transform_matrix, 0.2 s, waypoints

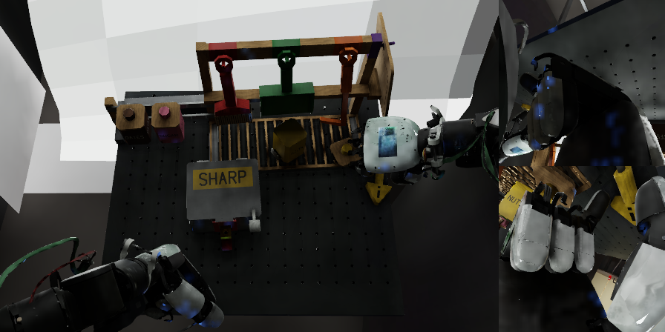R 510 -252 25, -48 12 -87, -23 -97 0, 30, tips 51 107 74, 54 52 79, 28 80 14, 41 79 -2, 54 79 -14. L 275 58 85, -8 -94 -34, 60 22 -77, 39, tips 39 -107 75, 39 -41 77, 23 -73 15, 37 -72 0, 53 -72 -12. Camera 147 -12 851, 43 0 -90, -4 -100 -2
right matrix: 0.844 -0.232 -0.483 0.510 -0.199 -0.973 0.119 -0.252 -0.497 -0.004 -0.868 0.025; gripper: 0.030; thumb: 0.051 0.107 0.074; index: 0.054 0.052 0.079; middle: 0.028 0.080 0.014; ring: 0.041 0.079 -0.002; little: 0.054 0.079 -0.014
left matrix: -0.797 0.599 -0.081 0.275 0.263 0.223 -0.938 0.058 -0.544 -0.769 -0.336 0.085; gripper: 0.039; thumb: 0.039 -0.107 0.075; index: 0.039 -0.041 0.077; middle: 0.023 -0.073 0.015; ring: 0.037 -0.072 0.000; little: 0.053 -0.072 -0.012

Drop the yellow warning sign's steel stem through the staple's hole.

right matrix: 0.845 -0.231 -0.482 0.510 -0.198 -0.973 0.119 -0.251 -0.496 -0.006 -0.868 0.019; gripper: 0.036
left matrix: -0.801 0.594 -0.077 0.275 0.263 0.233 -0.936 0.060 -0.538 -0.770 -0.343 0.083; gripper: 0.045; thumb: 0.039 -0.106 0.075; index: 0.039 -0.042 0.077
